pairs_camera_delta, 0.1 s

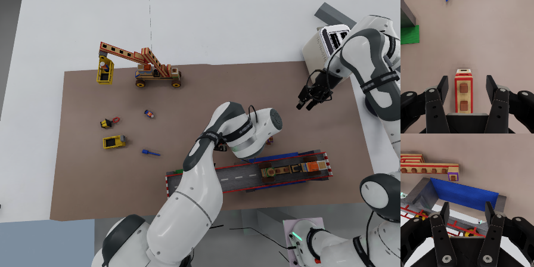R 442 -111 785, -28 69 67, 93 2 37, 56. L 46 21 833, -53 19 83, -3 -98 21, 57. Camera 934, 1 -23 -97

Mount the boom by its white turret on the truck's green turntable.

R: position x=+0 y=+0 z=+0 rotation rx=+0.0 ry=+0.1 rz=+0.1 grip=+1 | L: position x=+9 y=+5 z=+0 rotation rx=-1.0 ry=+1.6 rz=-1.5 grip=+1
